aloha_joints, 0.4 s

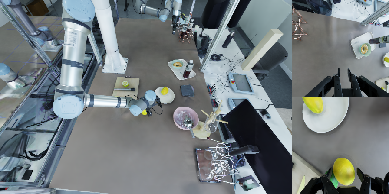R joints 56 -98 90 -48 137 19, 387 -601 36, -10 18 -98, 46 -86 -21, 84. L joints -65 -125 -85 -101 -143 -45, 646 316 244, -1 -29 -96, -1 -96 29, 30. Camera 411 -1134 1001, -3 57 -82, 100 6 1
[-1.133, -2.176, -1.486, -1.758, -2.498, -0.791, 0.34, 0.976, -1.717, 1.576, -0.836, 2.384, 0.331, 0.96]

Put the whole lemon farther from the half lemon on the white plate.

[-1.133, -2.176, -1.486, -1.758, -2.498, -0.791, 0.35, 0.968, -1.716, 1.568, -0.822, 2.379, 0.340, 0.96]
